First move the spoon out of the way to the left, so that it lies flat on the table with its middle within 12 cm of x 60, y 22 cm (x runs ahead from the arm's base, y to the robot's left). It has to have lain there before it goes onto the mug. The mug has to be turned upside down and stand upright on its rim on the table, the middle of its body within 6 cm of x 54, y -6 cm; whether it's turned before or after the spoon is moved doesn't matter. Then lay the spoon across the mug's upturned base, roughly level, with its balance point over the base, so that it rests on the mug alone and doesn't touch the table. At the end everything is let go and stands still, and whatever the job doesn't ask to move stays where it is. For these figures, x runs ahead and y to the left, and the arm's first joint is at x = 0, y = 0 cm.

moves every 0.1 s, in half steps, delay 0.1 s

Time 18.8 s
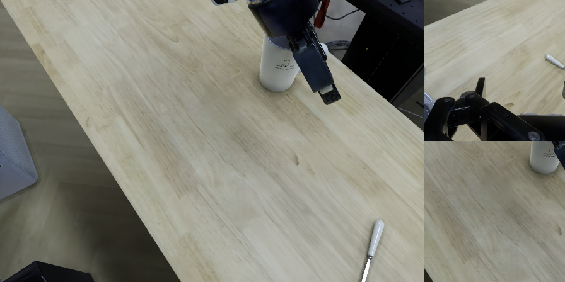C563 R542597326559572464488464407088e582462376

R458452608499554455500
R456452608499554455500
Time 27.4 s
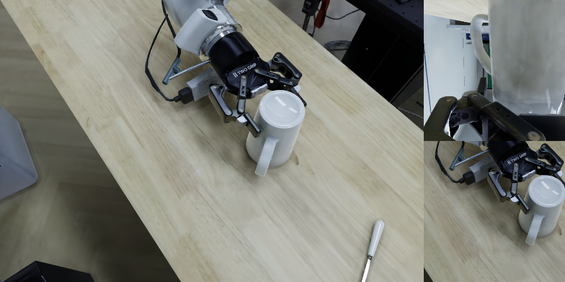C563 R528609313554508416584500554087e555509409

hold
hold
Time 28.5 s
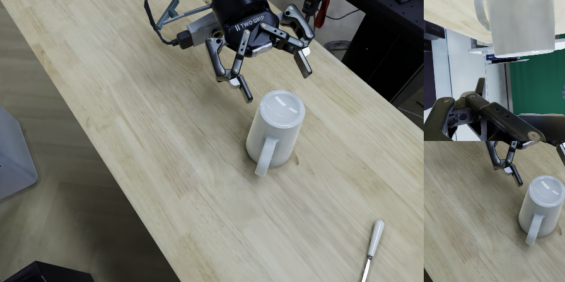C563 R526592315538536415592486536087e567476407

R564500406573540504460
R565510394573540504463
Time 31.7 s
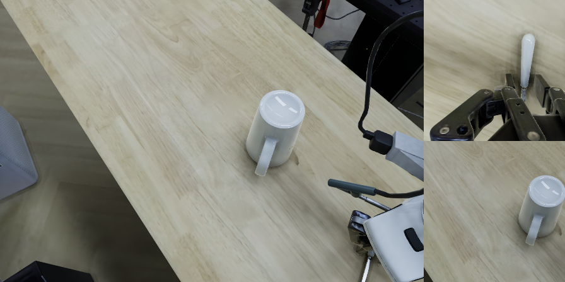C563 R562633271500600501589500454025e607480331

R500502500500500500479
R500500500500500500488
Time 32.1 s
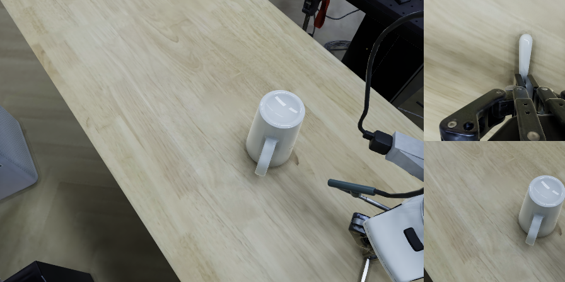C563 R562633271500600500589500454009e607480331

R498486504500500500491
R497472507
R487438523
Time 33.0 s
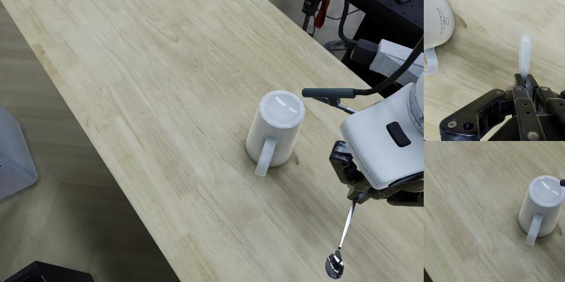C563 R549608289500600500589500454009e608461347

R448428586
R447452585
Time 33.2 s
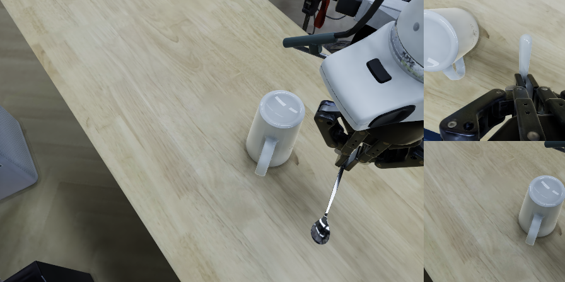C563 R543600298500600500589500454009e608456354

R448470584
R451494581
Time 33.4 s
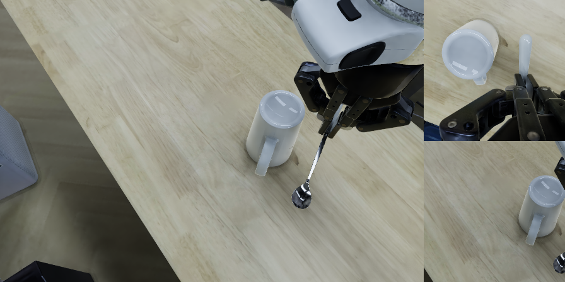C563 R537595307500600500589500454009e607452360

R454502575
R466504553
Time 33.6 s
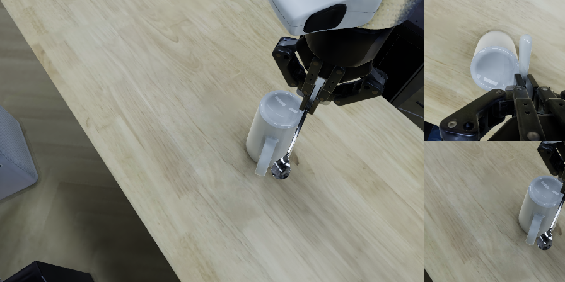C563 R531594315500600501589500454009e606452363

R478502532
R494500508
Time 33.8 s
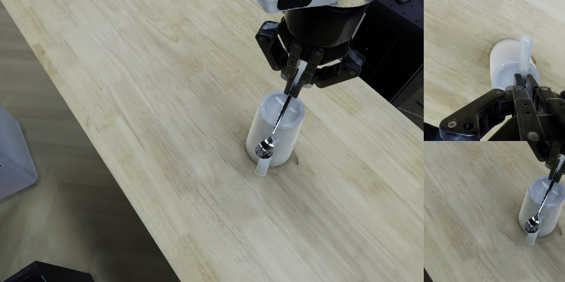C563 R528595321500600501589500454009e604452364

hold
hold
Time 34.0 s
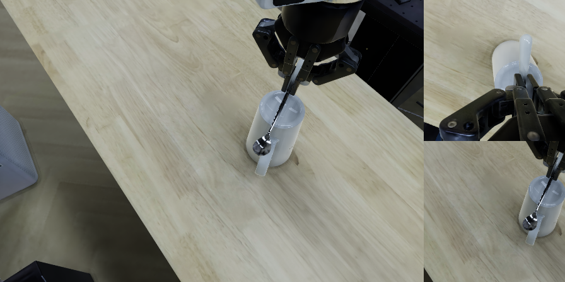C563 R527595321500600500589500454009e604452364

hold
R500510500
R500520500
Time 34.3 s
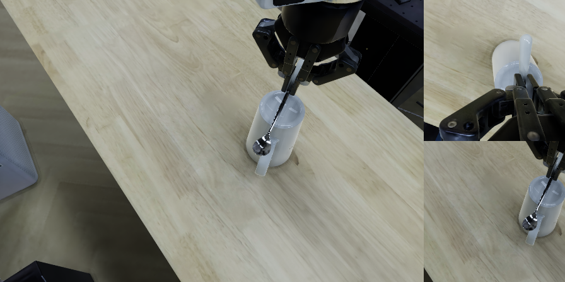C563 R527595321500600500589500454009e604452364

R499528502
R497526501
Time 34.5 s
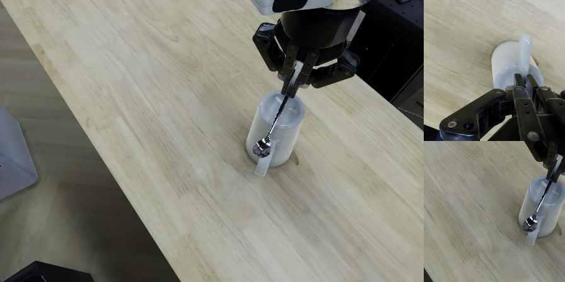C563 R528597321500600500589500454009e603453363

R498516499
R499508497
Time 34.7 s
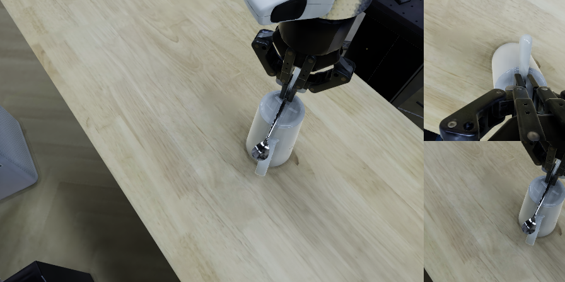C563 R528600322500600500589500454009e602454362

R499504497500500500527
R498502499500500500527
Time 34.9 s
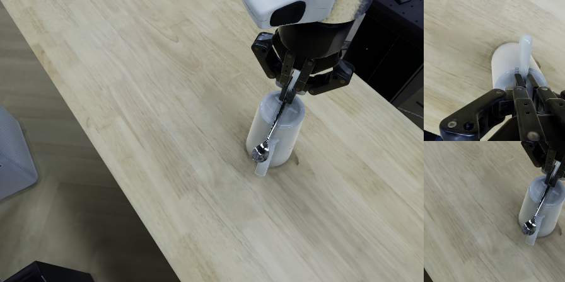C563 R528600321500600500589500454009e601454361

R497502501500500500526
R497500501500500500518
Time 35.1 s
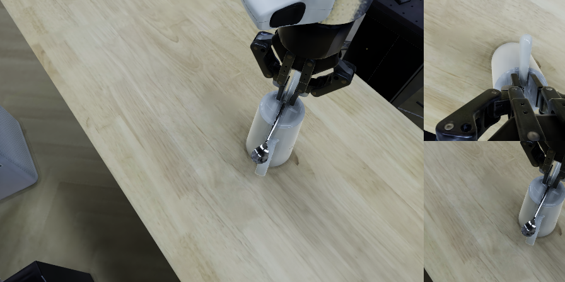C563 R528601321500600500589500454021e601454361

R498500499500500500510
hold
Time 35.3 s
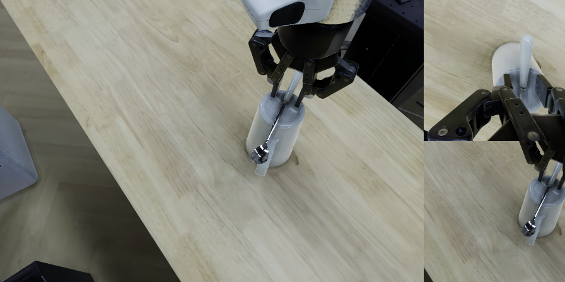C563 R527601321500600500589500454035e601454361

hold
hold
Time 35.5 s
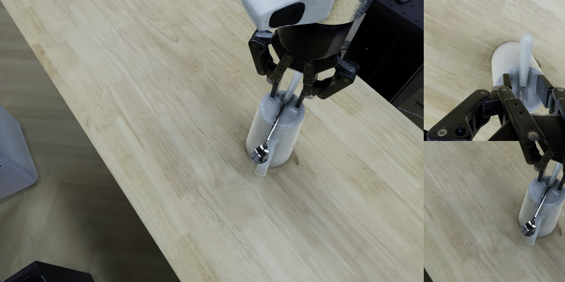C563 R527601321500600500589500454036e601454361

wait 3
R502492501
R502482501
R501454503500500500524
R501432503500500500524
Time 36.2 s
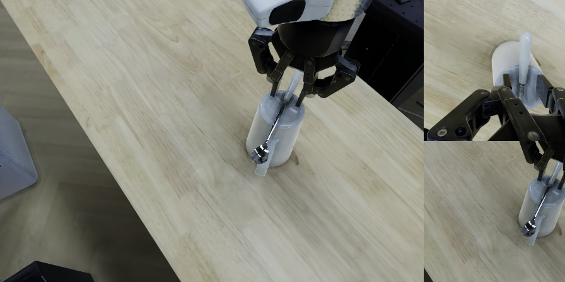C563 R527598321500600500589500454036e602453363

R503412504500500500522
R505406504500500500514
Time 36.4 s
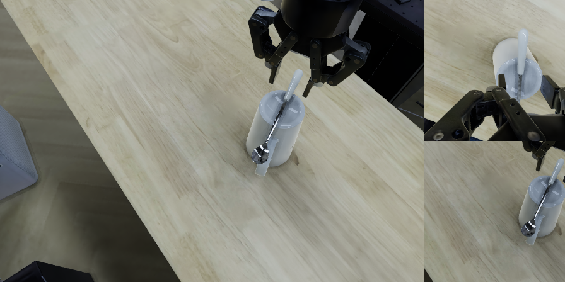C563 R527590321500600500589500454050e605450367

R505428504501500498505
R505452504
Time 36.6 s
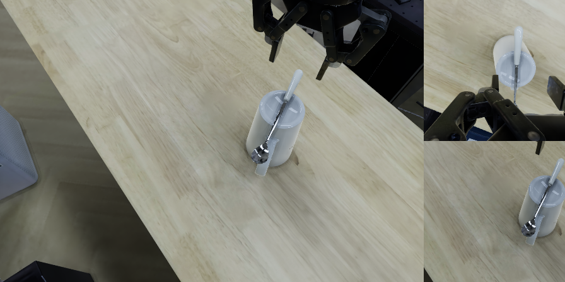C563 R527581321500600499589500454060e609447371

R501486503
hold
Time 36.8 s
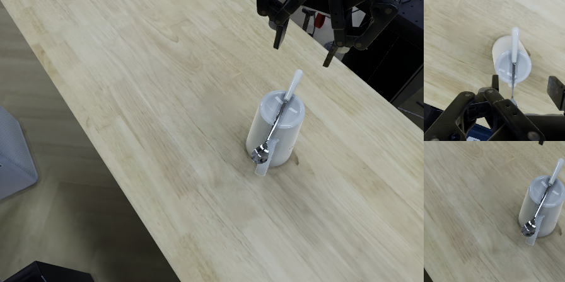C563 R527577321501600500589499454060e610445374

hold
hold
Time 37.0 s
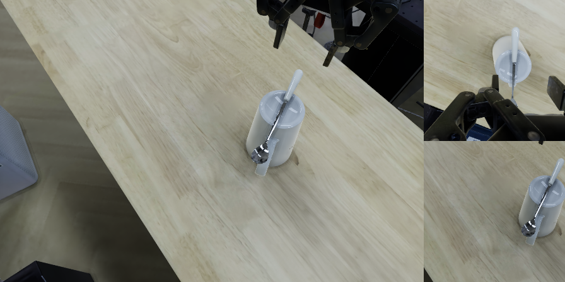C563 R527577321501600500589499454060e610445374

hold
hold
hold
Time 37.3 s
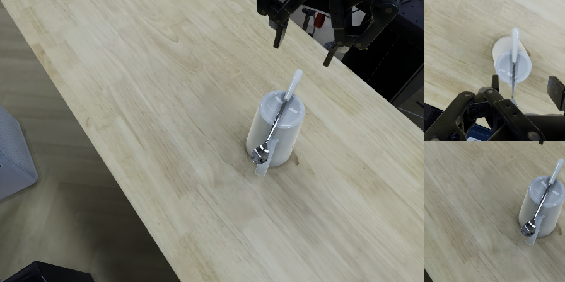C563 R527577321501600500589499454060e610445374

hold
hold
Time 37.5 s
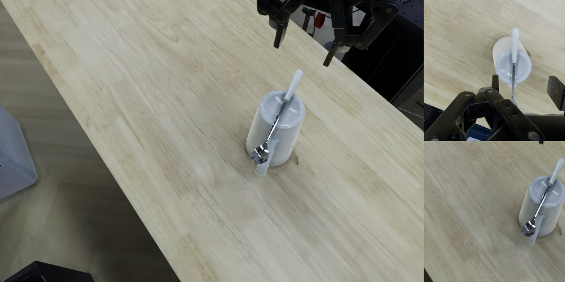C563 R527577321501600500589499454060e610445374

hold
hold
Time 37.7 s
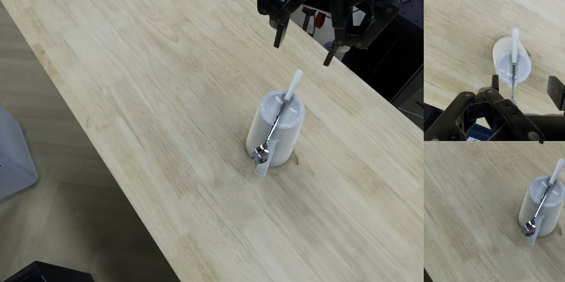C563 R527577321501600500589499454060e611445374

hold
hold
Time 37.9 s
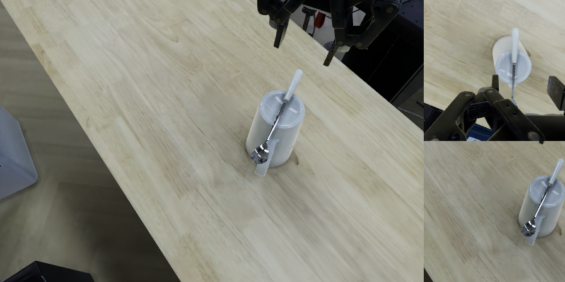C563 R527577321501600500589499454060e611445374

hold
hold
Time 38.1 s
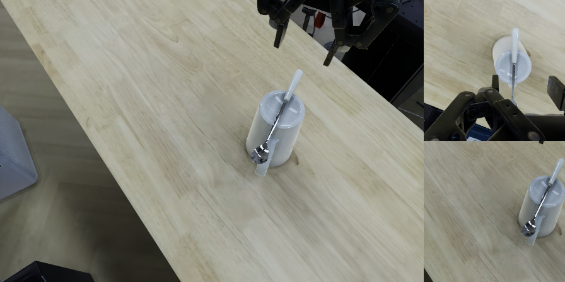C563 R527577321501600500589499454060e611445374

done
